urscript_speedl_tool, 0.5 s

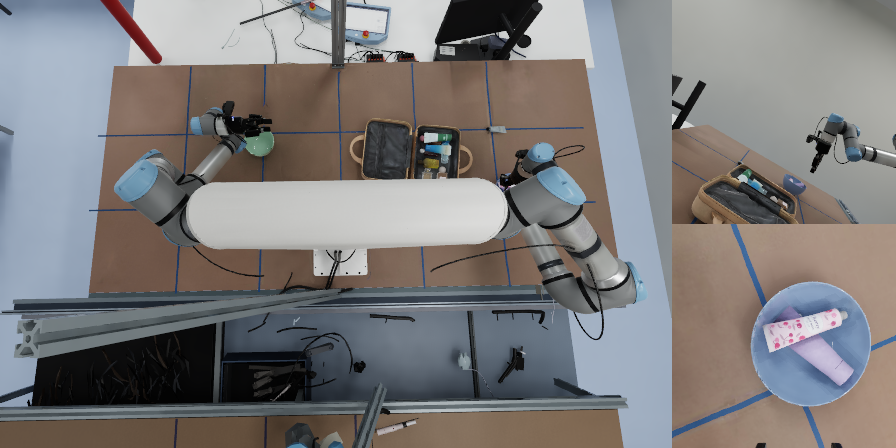R 780 1427 413, 19 97 -16, 92 -23 -32, 46. L -286 1324 667, 100 0 2, 1 -50 -87, 57. Camera 1620, 0 98 18, 100 0 0

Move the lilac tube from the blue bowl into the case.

speedl(in_tool([0.001, 0.003, -0.001, 0.00, 0.01, -0.01]), a=5) # right
rq_move(121) # right
speedl(in_tool([0.000, 0.000, 0.000, 0.00, 0.00, 0.00]), a=5) # left
rq_move(90) # left
